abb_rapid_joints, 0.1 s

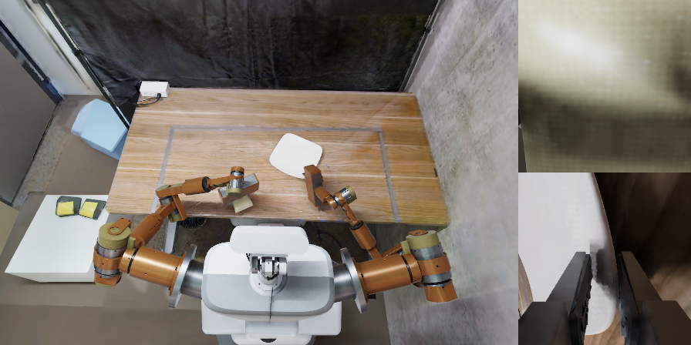R joints 114 -88 -107 -110 5 77 110, 481 -161 25, 73 25 -63, -60 -21 -78, 10. L joints 36 95 -36 -104 -48 121 -121, 354 124 45, 8 5 -100, 48 -88 0, 71. Camera -181 9 1252, 48 3 -88, 3 -100 -1
T_ROB_R: MoveAbsJ [113.5,-88.3,-106.9,-110.3,4.5,76.7,110.3], vmax, fine, tool0;
T_ROB_R: g_MoveTo 10.1;
T_ROB_L: MoveAbsJ [35.8,94.8,-36.2,-103.7,-48.3,120.5,-120.8], vmax, fine, tool0;
T_ROB_L: g_MoveTo 70.8;

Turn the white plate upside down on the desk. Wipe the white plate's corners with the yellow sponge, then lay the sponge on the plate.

T_ROB_R: MoveAbsJ [113.3,-89.2,-107.8,-110.9,3.7,77.4,110.5], vmax, fine, tool0;
T_ROB_R: g_MoveTo 5.1;
T_ROB_L: MoveAbsJ [33.9,94.8,-36.1,-102.6,-49.2,120.0,-120.4], vmax, fine, tool0;
T_ROB_L: g_MoveTo 66.5;
